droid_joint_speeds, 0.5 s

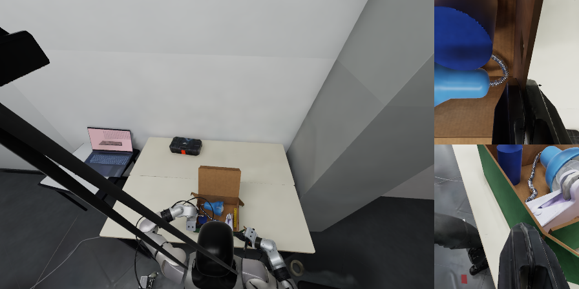R joints 20 -50 -1 -31 29 5 50, 178 -103 88, 35 86 -36, 92 -39 -3, 0. L joints -72 68 -63 -19 36 -31 -70, 283 126 89, 35 0 -94, 4 100 1, 2. Camera -79 -15 1034, 69 4 -72, 5 -100 0

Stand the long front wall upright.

[0.00, -0.01, 0.00, 0.01, 0.00, -0.01, 0.00, 1.00, 0.00, 0.00, 0.00, 0.00, 0.00, 0.00, 0.00, 1.00]
